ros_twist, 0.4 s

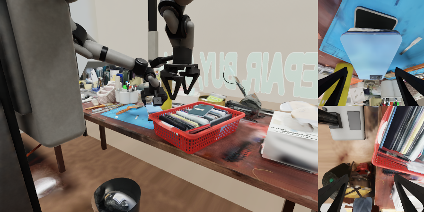R 297 -175 224, -2 1 -100, 100 1 -2, 89. L 538 120 75, 28 28 -92, -74 67 -2, 89. Camera -165 -428 349, 77 56 -30, 59 -81 0

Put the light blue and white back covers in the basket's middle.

right_twist: {linear: {x: 0.000, y: 0.000, z: 0.000}, angular: {x: 0.00, y: 0.00, z: 0.00}}
right_gripper: {position: 0.089}
left_twist: {linear: {x: 0.000, y: 0.002, z: -0.012}, angular: {x: 0.00, y: 0.00, z: 0.00}}
left_gripper: {position: 0.090}
